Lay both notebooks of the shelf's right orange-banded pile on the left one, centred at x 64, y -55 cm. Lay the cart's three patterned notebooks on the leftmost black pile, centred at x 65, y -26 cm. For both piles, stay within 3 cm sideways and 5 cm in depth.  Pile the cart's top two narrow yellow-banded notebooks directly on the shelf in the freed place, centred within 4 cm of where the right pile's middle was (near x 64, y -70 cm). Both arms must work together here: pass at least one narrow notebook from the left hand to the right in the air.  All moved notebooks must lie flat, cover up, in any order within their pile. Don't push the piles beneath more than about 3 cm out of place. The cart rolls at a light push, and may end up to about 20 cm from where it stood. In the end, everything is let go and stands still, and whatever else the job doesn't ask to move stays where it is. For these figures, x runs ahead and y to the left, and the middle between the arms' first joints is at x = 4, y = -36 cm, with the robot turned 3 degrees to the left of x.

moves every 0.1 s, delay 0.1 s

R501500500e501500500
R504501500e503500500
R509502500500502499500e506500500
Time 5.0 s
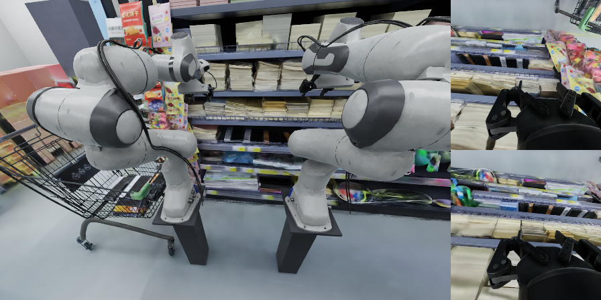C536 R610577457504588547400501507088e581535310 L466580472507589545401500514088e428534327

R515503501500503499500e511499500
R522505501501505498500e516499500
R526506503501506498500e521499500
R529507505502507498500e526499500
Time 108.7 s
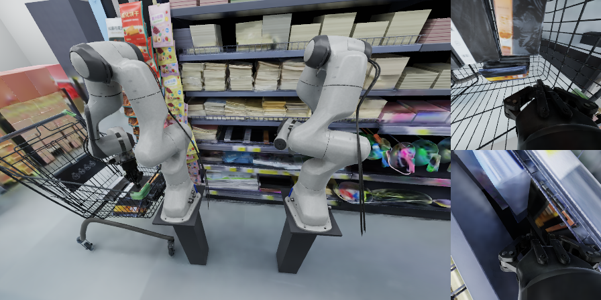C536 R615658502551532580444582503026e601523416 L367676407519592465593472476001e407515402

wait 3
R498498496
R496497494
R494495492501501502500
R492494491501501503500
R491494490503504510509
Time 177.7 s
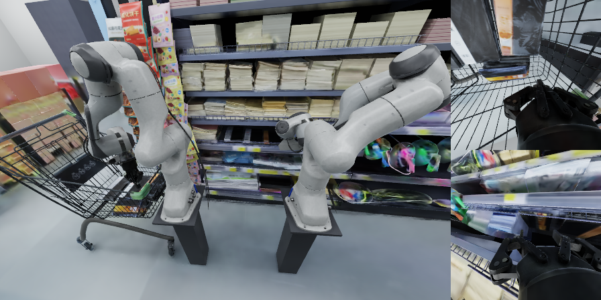C536 R611653483550559564414526543078e653541382 L367676407519592465593472476001e407515402

R502500500
R502501499
hold
hold
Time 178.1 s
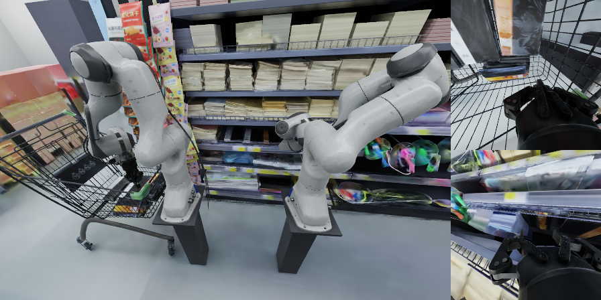C536 R612653484551558564414527544078e652540383 L367676407519592465593472476001e407515402

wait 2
R503509511503501502507
R506518523506502504507
R508524533509502505505
R506527536505501505500e503519534
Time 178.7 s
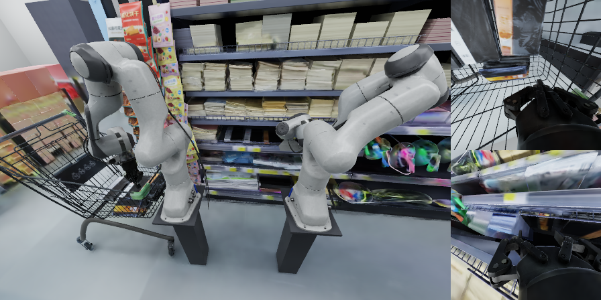C536 R615658488551556565415523547085e653542388 L367676407519592465593472476001e407515402

R503527534502499506500e503518529
R499521527500498505500
R497518523497497506500
R496517519495496506500
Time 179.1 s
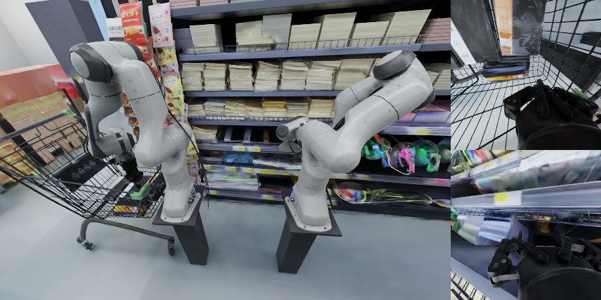C536 R617663494550557565415521548085e653545394 L367676407519592465593472476001e407515402

R496517516494496506500
R496515513494496505500
R496515511494496504500e503509506
R495514510493496503500e502508507
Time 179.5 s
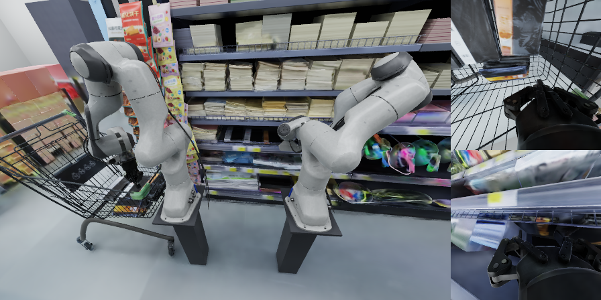C536 R618666498547561564414518547085e653547396 L367676407519592465593472476001e407515402

R495512509494497503500
R495511508494497502500
R495511507494496503500
R495512506494496503500
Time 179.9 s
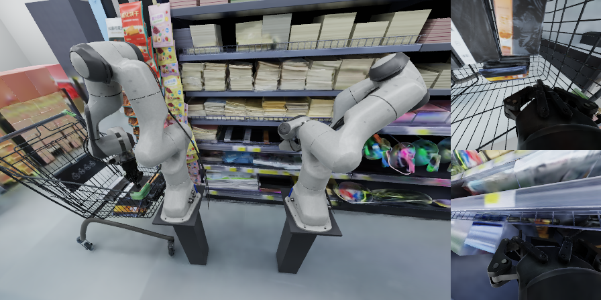C536 R618668500546563562413519546085e653548397 L367676407519592465593472476001e407515402

R496513504494496503500
R496513503494497502500
R496512501494497502500
R496512501495498502500
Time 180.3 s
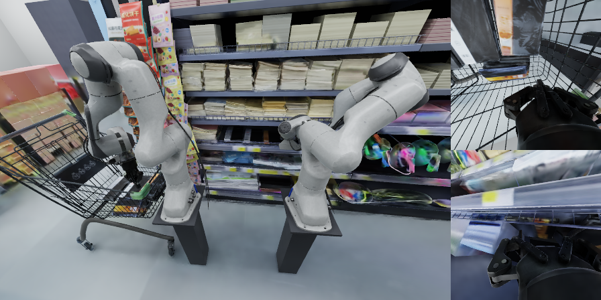C536 R618668500545564562413519545085e653548397 L367676407519592465593472476001e407515402

R496512501495498502500
R496512501495498502500
R496512501495498502500
R496512501495498502500
R496512501495498502500
R496512501495498502500
R496512501495498502500
R496512501495498502500
R496512501495498502500
R496512501495498502500
R496509500496498502500
R496506500498498501500
R495502500499499501500
R495499499501499500500
R494499499
R493498499
R493498499
R492497499502499500500
R492499499501499500500
R492501499500499501500e499500503
R493503500e499501503
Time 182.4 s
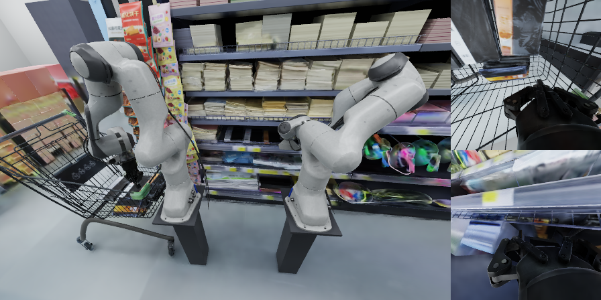C536 R617668500546563562413519545085e653548398 L367676407519592465593472476001e407515402

R495505500498499501500
R496506500498499501500
R498506501497499502500
R498506502497499502500
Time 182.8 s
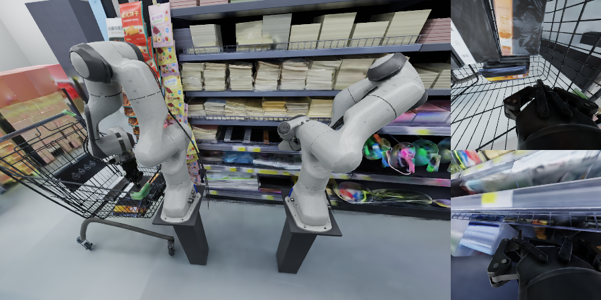C536 R617669500545564562412519544085e653548398 L367676407519592465593472476001e407515402

R498506503497498502500
R496506503497498502500
R495505503497498502500
R495505503497498502500
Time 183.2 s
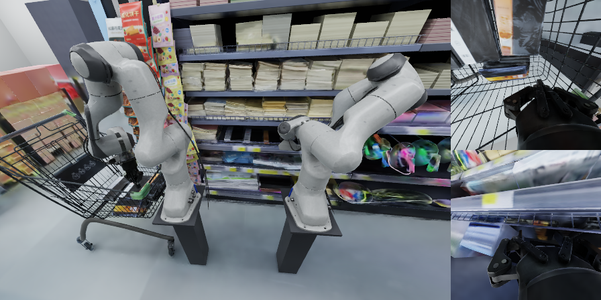C536 R618669500546564561413519545085e653548398 L367676407519592465593472476001e407515402

R495504503497497502500
R495504502497497502500
R497503502498498501500
R498502501
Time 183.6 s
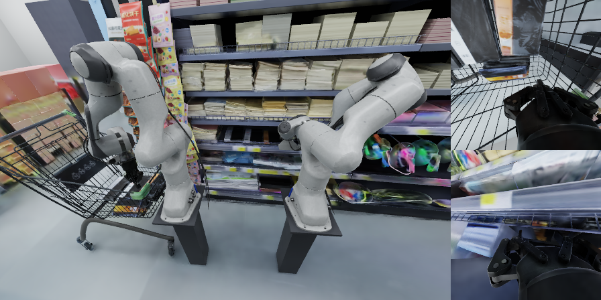C536 R617670500544566561412519543085e653548399 L367676407519592465593472476001e407515402

R498502501
R498502500
hold
hold
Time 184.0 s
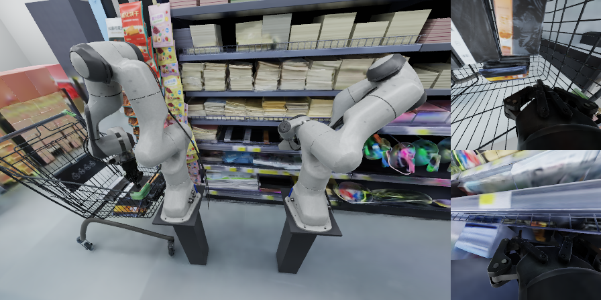C536 R616670501543566561412519543085e653549399 L367676407519592465593472476001e407515402

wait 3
R503501500
R505503500500500501500
R507503499
R508503499
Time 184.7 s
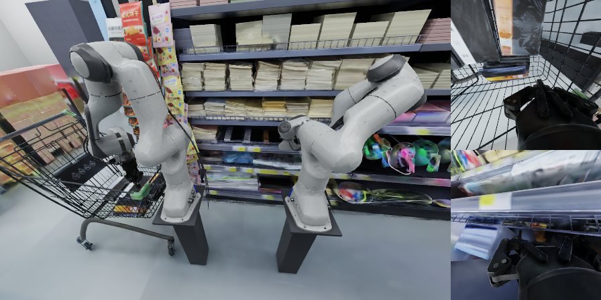C536 R617671500543567560412519543085e653549399 L367676407519592465593472476001e407515402

R508501499
R510500498
R510500498
R510499498501499499500
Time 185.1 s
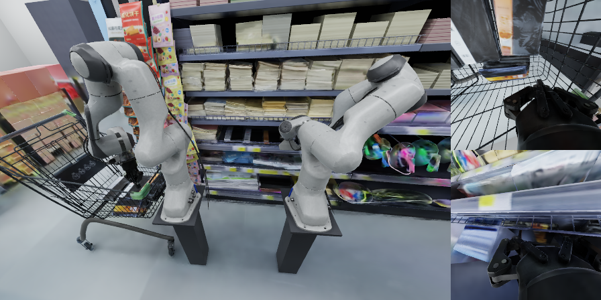C536 R618672501543568560411518543085e653549398 L367676407519592465593472476001e407515402

R509496498502499497500
R509494498503498496500
R509491499502496492500
R509489499501493489500
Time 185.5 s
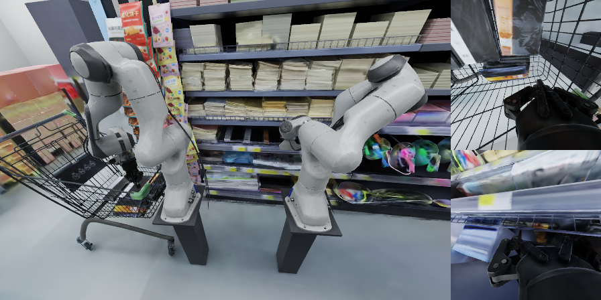C536 R618671501542567561411519542085e653549398 L367676407519592465593472476001e407515402

R509486499500491485500
R508485499500489482500e479475506
R508482500499488478500e474470510
R507481501499487476500
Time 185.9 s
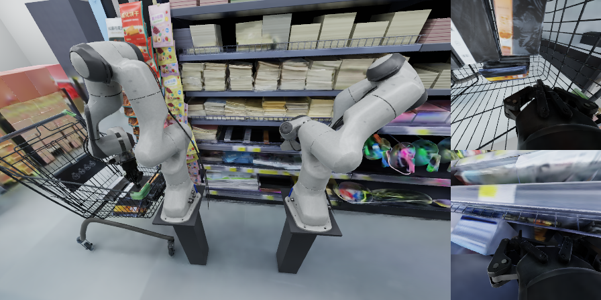C536 R618669502543563564410528533085e651546399 L367676407519592465593472476001e407515402

R507480500500488475500
R506480499500489476500
R506480497501490477500
R507481495502491479500
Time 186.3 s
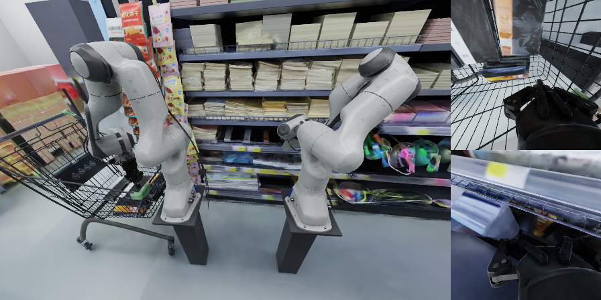C536 R617665505547556568414546521085e645541403 L367676407519592465593472476001e407515402

R507484494503494484500e476478505
R508488493503497489500e481482502
R507490494503498492500
R507491494503499494500
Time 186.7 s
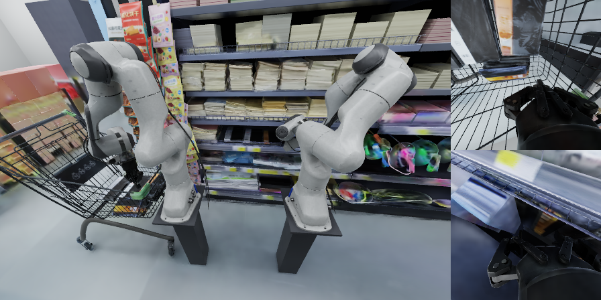C536 R617663504549552570418555517085e641538405 L367676407519592465593472476001e407515402

R507491494503500495500
R507492494503500496500
R506493495503500497500
R502494497503499498500
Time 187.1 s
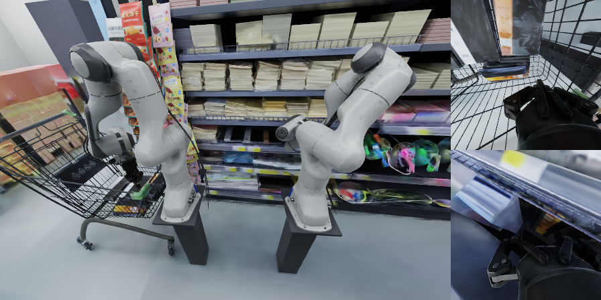C536 R619662503551549571420558517085e640537405 L367676407519592465593472476001e407515402

R499495499
R498497500
R498499501
R498500502
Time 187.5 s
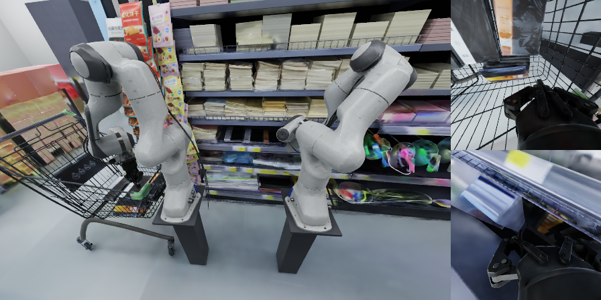C536 R620661502551548572421558518085e639535404 L367676407519592465593472476001e407515402

R498500502
R498501502
R498501502
R499501502
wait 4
R498503499502504508500
R497505497504508515500
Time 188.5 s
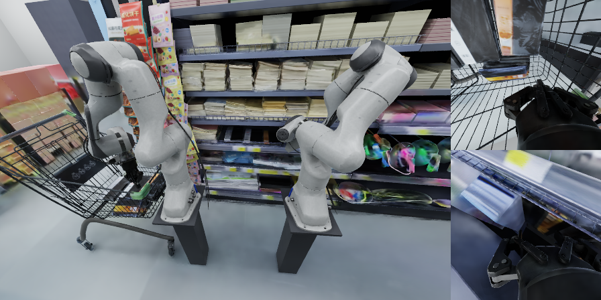C536 R619661503551548572419555520085e640536404 L367676407519592465593472476001e407515402

R495508496505511520500
R495510494505512524500
R495513492503513526500
R494515491502513527500e524516484
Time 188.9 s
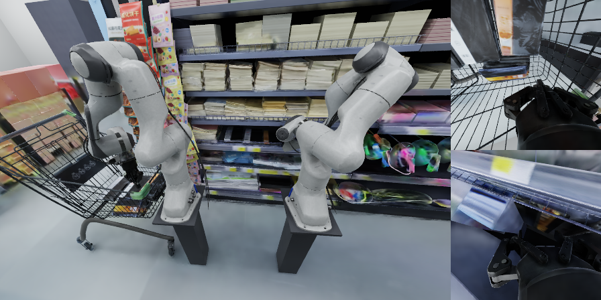C536 R617662502549550571413539531085e642538403 L367676407519592465593472476001e407515402

R495517492499512525500e522516486
R495518495496510523500
R496517498494506517500
R497515500493503512500
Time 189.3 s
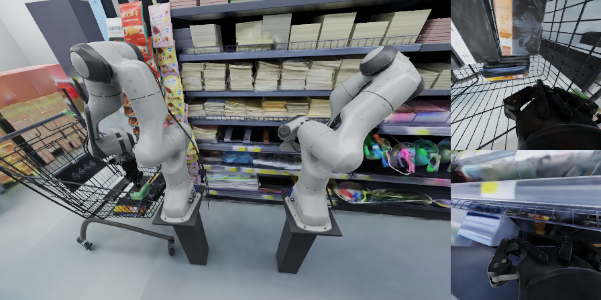C536 R616666501544559567411522540085e647541400 L367676407519592465593472476001e407515402

R498513500493502508500
R499513498493500506500
R500512497493499504500
R501512497493499503500
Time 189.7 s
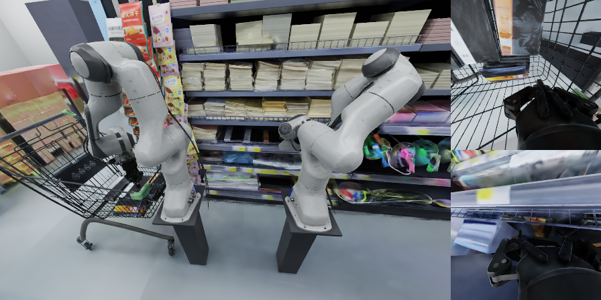C536 R616668502542563565411518541085e648543400 L367676407519592465593472476001e407515402

R502512497493499503500
R502511497493499503500
R502510497494498503500
R502509497495498502500
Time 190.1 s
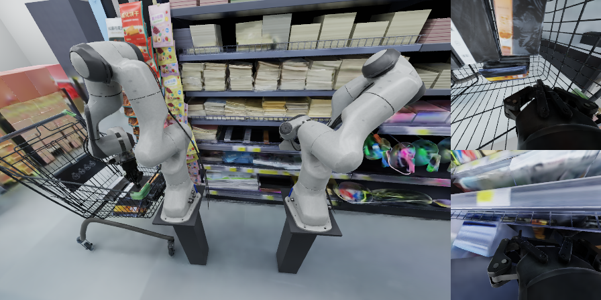C536 R617669502542564564411518541085e649544400 L367676407519592465593472476001e407515402

R503508497495498502500
R503507497495498502500
R504507497495498502500
R505506497496498502500
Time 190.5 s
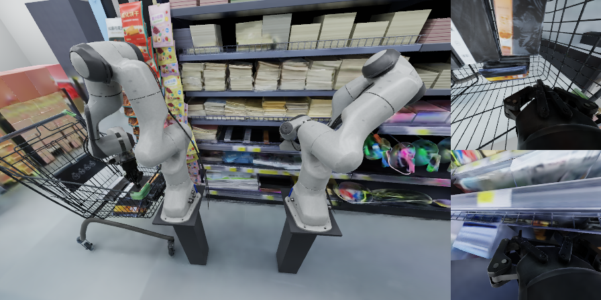C536 R617670501542565564411518541085e649544400 L367676407519592465593472476001e407515402

R505506496496498502500
R505505496496498502500
R506505496496498502500
R508505496496498502500
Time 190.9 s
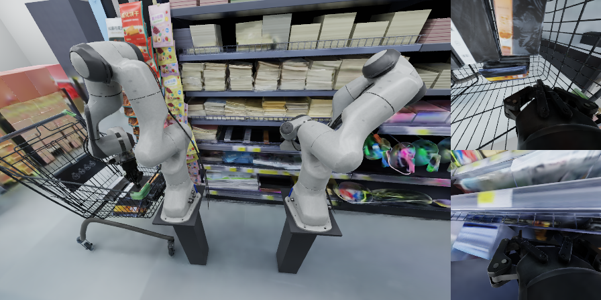C536 R618670501542565563411517541085e649544400 L367676407519592465593472476001e407515402

R509505496496498501500
R510505495496498501500
R510505495496498501500
R510505495496499501500
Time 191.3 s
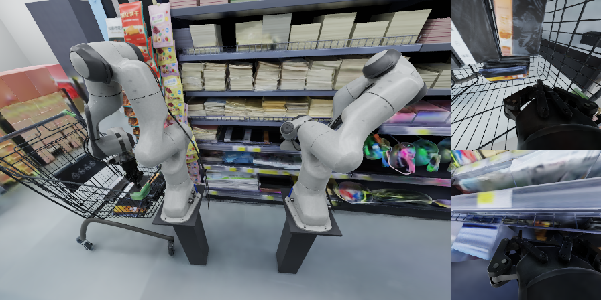C536 R618670501541566563410516541085e649544399 L367676407519592465593472476001e407515402

R510504495496499500500e502499493
R510504495496499500500
R510504495496499500500
R510504495497499500500
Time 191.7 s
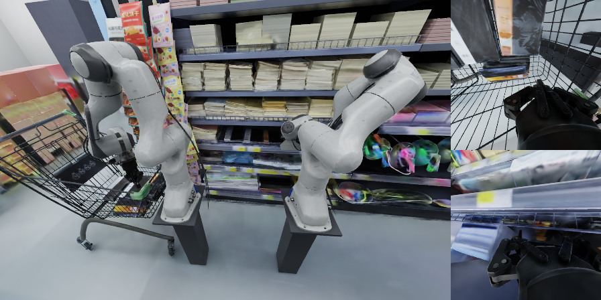C536 R618670502539567563409516539085e650544399 L367676407519592465593472476001e407515402

R510504495
R510504494
R510504494
R510503494
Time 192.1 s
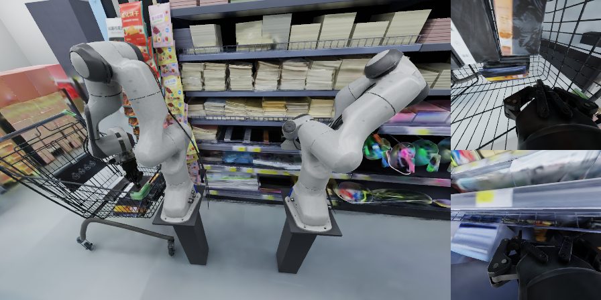C536 R618671502538567563409516538085e650544399 L367676407519592465593472476001e407515402

R510503494
R510503494
R510503494
R506504495
R503504495
R502504495
R499504496
R496504496
R494504497
R493505497
R493505497
R493505497
R493505497
R493505497
R493505497
R494502499
R494500500
